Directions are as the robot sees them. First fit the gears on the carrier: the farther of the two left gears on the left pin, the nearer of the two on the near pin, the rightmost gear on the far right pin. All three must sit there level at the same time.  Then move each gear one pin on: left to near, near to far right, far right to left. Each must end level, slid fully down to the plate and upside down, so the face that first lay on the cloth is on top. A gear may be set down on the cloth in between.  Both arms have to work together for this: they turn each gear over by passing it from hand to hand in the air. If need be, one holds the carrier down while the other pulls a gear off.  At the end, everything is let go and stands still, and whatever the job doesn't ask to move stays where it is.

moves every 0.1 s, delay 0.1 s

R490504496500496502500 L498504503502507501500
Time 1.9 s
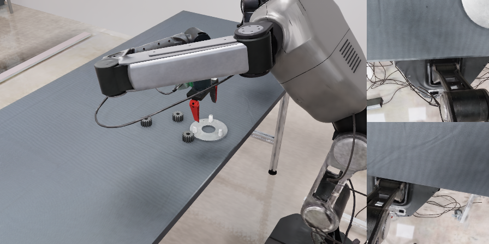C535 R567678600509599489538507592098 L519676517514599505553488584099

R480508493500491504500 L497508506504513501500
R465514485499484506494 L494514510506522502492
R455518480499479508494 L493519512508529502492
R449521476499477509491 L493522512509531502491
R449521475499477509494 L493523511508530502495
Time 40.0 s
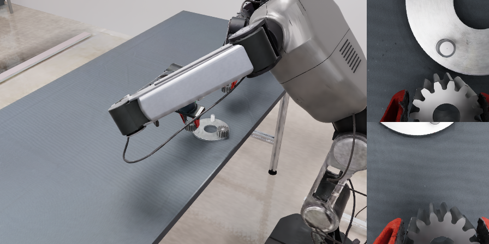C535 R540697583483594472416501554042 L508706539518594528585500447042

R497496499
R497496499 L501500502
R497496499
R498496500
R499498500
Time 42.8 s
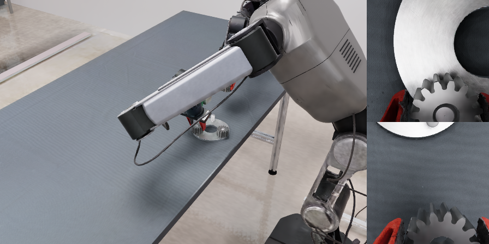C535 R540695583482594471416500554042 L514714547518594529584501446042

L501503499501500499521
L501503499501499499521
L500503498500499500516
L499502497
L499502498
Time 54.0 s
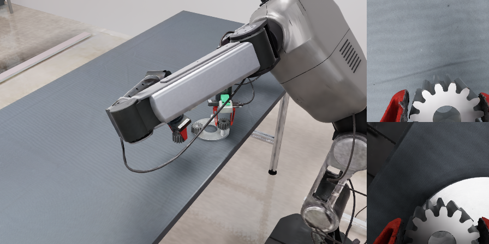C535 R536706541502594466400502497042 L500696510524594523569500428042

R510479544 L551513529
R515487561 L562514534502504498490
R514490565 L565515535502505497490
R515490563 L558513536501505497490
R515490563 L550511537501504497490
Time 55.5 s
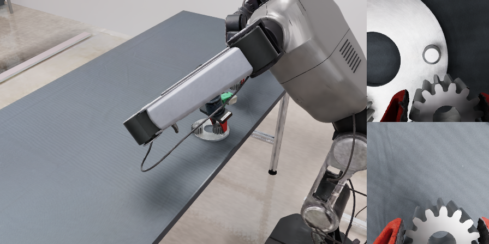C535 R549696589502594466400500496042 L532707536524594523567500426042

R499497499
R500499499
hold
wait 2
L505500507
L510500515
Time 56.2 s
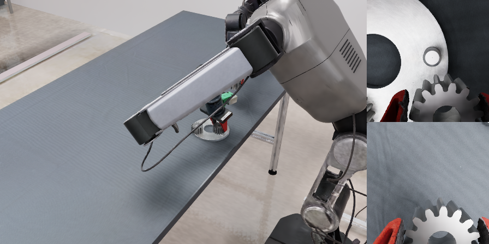C535 R549696589501594466400500496042 L533707537524595522568500427042

L513500518
L513500516
L509502510
L506503506
L504504502
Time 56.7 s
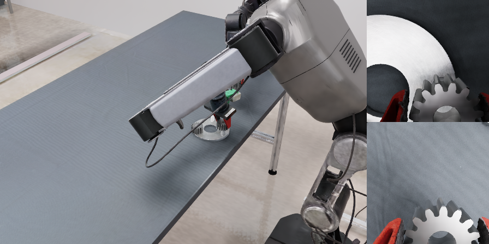C535 R549696589501594466400500496042 L537708543524594523568501426042

L502505501
L501507500
L501508500
L501505499
L501502499
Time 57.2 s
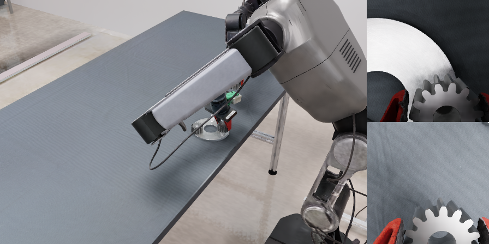C535 R549696588501594466400500496042 L537711543524594523568501426042

hold
hold
L500505499
L500511500
L501512500
L501511499
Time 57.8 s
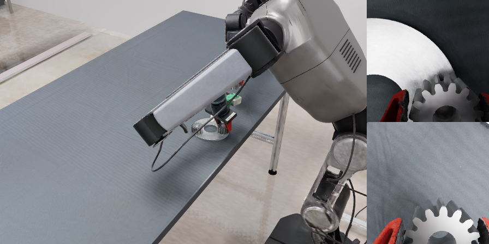C535 R549696588501594466400500496042 L537713543524594523567501426042

L500507498
L500504498
L500502498500500499521
L501502498500500499521
L500502498499500500516
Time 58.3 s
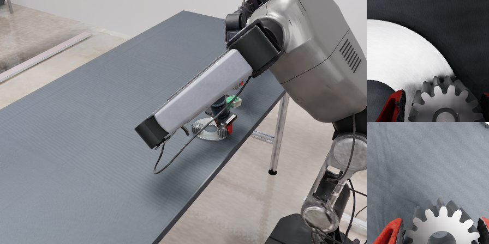C535 R549696588501594466400500496042 L538714544525594524567501426060

L498502497
L498502498
L499501499
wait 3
L499493500
L500486500
L496473502499503500500
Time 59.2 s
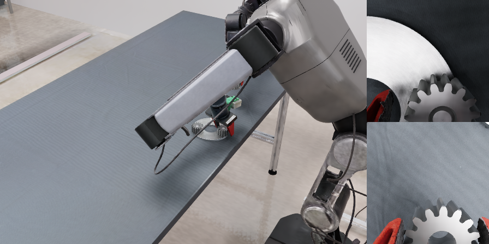C535 R549696588501594466400500496042 L538714542525594522568499426062

L491463505498506501500
R493496496499505505490 L472459512490516501500
R487493492499510510490 L457459517482525499500
R477487487497517518490 L445459525479514492500
R470482483496523524490 L447459526476501484500
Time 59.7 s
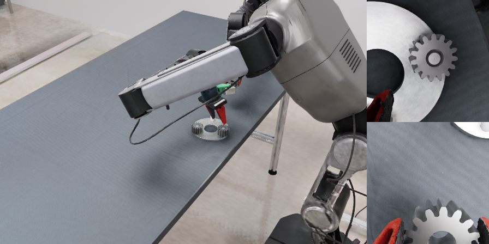C535 R542692585483592465402486510042 L527698542537592488545471415062

R468480480492524528490 L454465521479489477500
R468480478490522529490 L462470518482481474500
R467479475486518529490 L469475514488477471500
R466478472483515530490 L469479512493474469500
R464477472481512531490 L470481509496473468500
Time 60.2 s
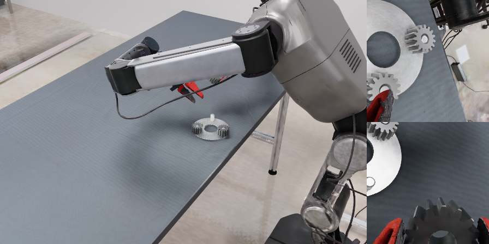C535 R523680576427560467433446551042 L510682550580557483537430439062

R463479472480509531490 L471483507497473468500
R461478472480503531490 L473485507501473468500
R460478471480499531490 L473485507503473468500
R464480475485496526490 L472485505505473469500
R470484478490494521490 L472486505507474469500
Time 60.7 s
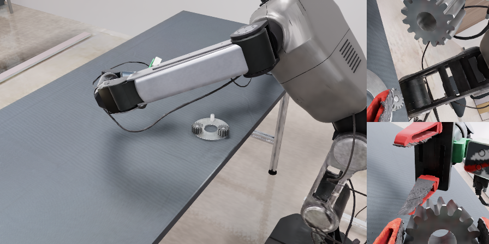C535 R502668562409499458466444575042 L496670555595497530515417446062

R478486485494495515490 L476489504506478474500
R484489490497497511490 L481492503505481478500
R491492496499499506490 L487495503504487485500
R496495498 L491498501502492490500
R499496500 L496499501501496495500
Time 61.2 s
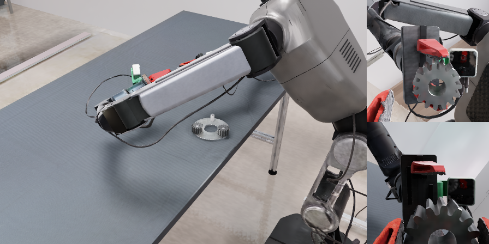C535 R498665558412487455469444577042 L488666556581469549505419441062

R499497500
R499497500
R499497501
R499497501
R499498501
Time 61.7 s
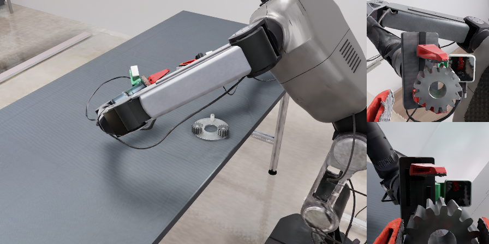C535 R497665558412486455470444577042 L488666556580467550504419441062

hold
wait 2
L511499503
L522497506
L527496505500501499494
L526496504500501499494
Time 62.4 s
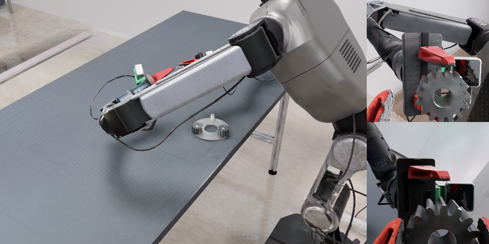C535 R497665558412486455470443577042 L494664559579467551504419441060

L518498503
L512499501
L506500500
L503500500
L500500500500500501471
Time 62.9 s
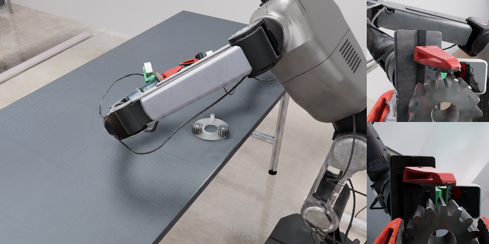C535 R497665558412486455470443577042 L499664560579466551503419441057

L500500500500500501471
L500500499501500501483
L500500499501500500486
L500500500500500501486
L500500500500500501486
R500500500500500500522
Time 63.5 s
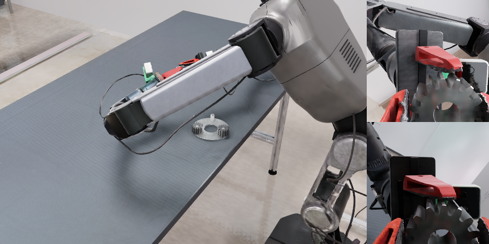C535 R497665558412486455470443577042 L499664560579467551504419441042

R500500500500500500522
R500501500500500500516
R501503500 L499497501
R501503501 L499497501
R500502500 L500497500
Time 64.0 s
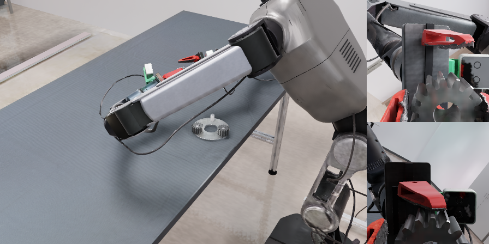C535 R497664558412485455471443577062 L499665560580468551505419442042

R500502501 L500498500
R506501502 L493499498
R512499504 L486501497
R524500508500500498500 L485507495497506508490
R533501512 L489512493493512517490
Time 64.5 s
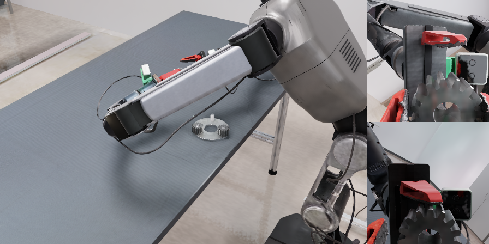C535 R503663559412485455470443577062 L495668556584475548507417445042

R539514523503505485500 L501514496491518527490
R542525533507509473500 L511514498489521532490
R544528537508508468500 L516513499490523535490
R543528537510507467500 L516513499492523535490
R542528538511504466500 L515513499495522536490
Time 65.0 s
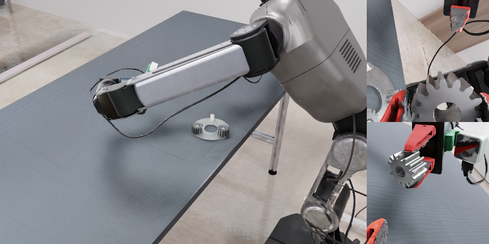C535 R523676574412534466453452574062 L500679552593534515537418456042

R541524538511502467500 L516514499497521537490
R540523541512499468500 L517515498500520538490
R539523539511497467500 L517516499503520538490
R537521541510495468500 L520518498509517538490
R535520539508493469500 L522521498514514537490
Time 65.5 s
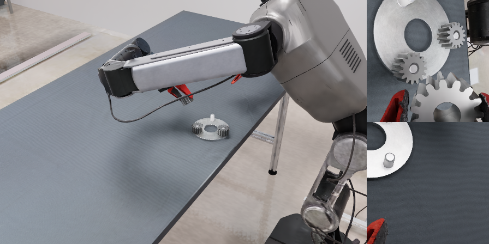C535 R543688588446579471427474563062 L506689550557582493565450443042

R528518536505493474500 L527526496520502531490
R522514530502494478500 L531531494525492525490
R515510521501496485500 L536532498521488513490
R509506515501498490500 L536531504515487504490
R505503507501499495500 L530524515508492499490
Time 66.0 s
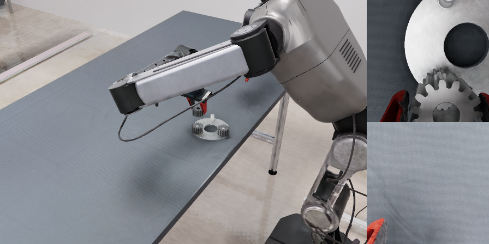C535 R554695599480593470416500554062 L516701551516595526584501446042

R500501505 L530516519503499497490
R499500502 L521509520
L515505518
L510502510
L506500507
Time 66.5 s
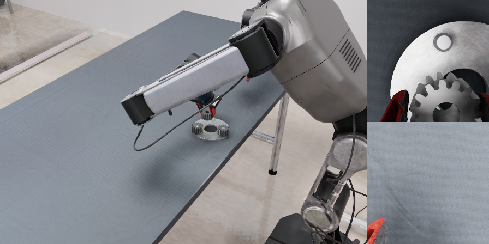C535 R555695600482594471416500554062 L523706557518594527584500446042

L503500504
L503500504
L503500504
L503500504
L503499503
L502499502
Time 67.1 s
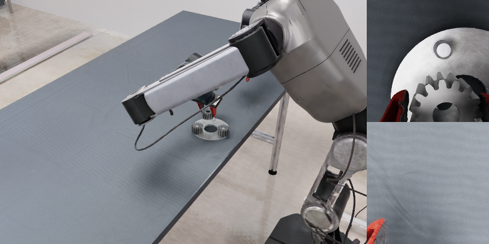C535 R554695601481594471416500554062 L524706558518594528584500446042

hold
hold
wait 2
L505500507
L510500515
L512501517
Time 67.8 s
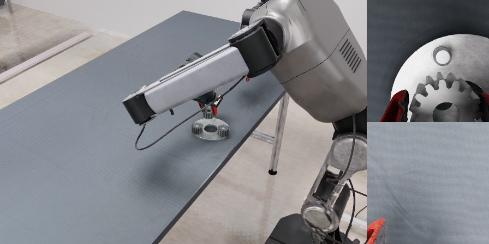C535 R554695601481594471416500554062 L526706561518594529585500447042

L512502515
L508503509
L505503505
L502505502
L500507500
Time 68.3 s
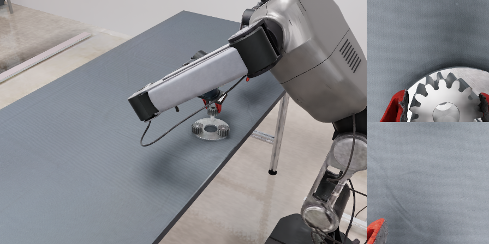C535 R554695601481594471416500554062 L529707565518594529585500447042

L500508499
L499509499
L500506499
L500503499
hold
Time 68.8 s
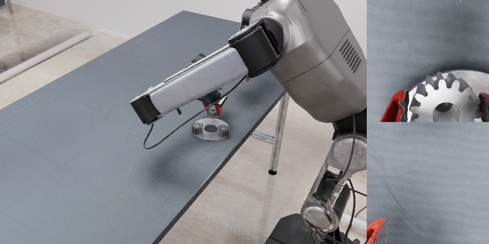C535 R554695601482594471416500554062 L529710565518594529585500447042

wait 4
L499506499
L498511498
L499513498
L499511499
L499507499
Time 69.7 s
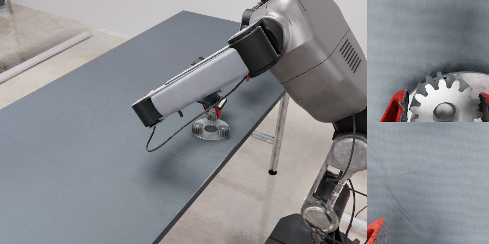C535 R554695601482594471416500554062 L529714565518594529584500446042

L499504499
L499502499500500500521
L499502499500499500521
L499502499500499500516
L499502498
